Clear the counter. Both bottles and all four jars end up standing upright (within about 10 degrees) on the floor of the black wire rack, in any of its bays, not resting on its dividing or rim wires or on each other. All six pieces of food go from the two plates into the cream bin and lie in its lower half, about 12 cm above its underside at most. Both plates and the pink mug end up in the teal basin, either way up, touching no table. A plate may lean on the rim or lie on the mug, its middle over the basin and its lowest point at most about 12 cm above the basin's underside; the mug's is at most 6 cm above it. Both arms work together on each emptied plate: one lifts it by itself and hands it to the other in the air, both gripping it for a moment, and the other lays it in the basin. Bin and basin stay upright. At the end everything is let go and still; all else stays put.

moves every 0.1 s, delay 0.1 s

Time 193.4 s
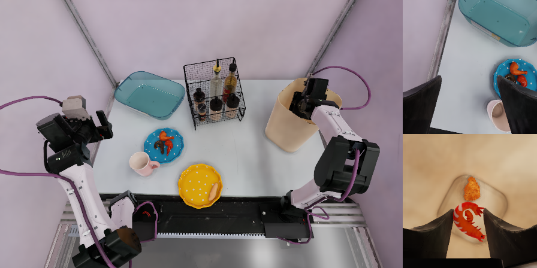C559 R601678383522573565595501468045 L397644349487543589599500514085

R510486507506500497490
R508487506505500497490
R505489505504499497490
R502491503503499498490
R501492502
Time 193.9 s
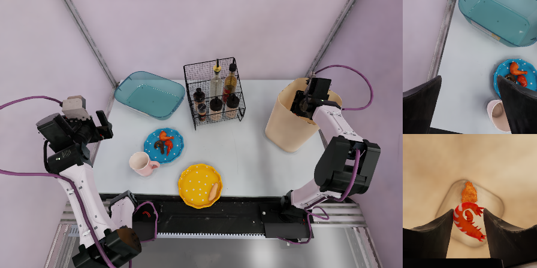C559 R603676384523570567595500468045 L397644349487543589599500514085

R500493501
R500494500
R500494500
R500494500
R500494500
R500496500
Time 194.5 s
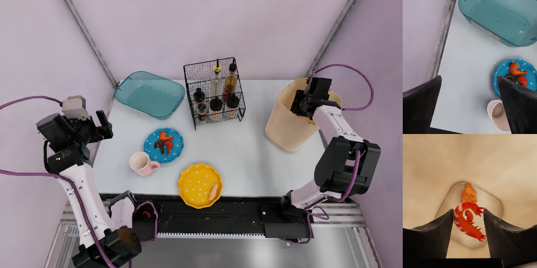C559 R603675385523569568595499468045 L397644349487543589599500514085

R500498500
hold
hold
hold
R500500500500500500522
R500500500500500500522
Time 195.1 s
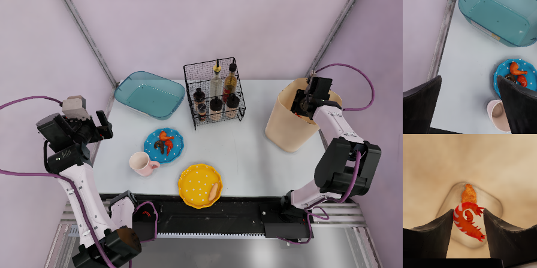C559 R603675385523569569595499468045 L397644349487543589599500514085

R500500500500500500521
hold
hold
hold
hold
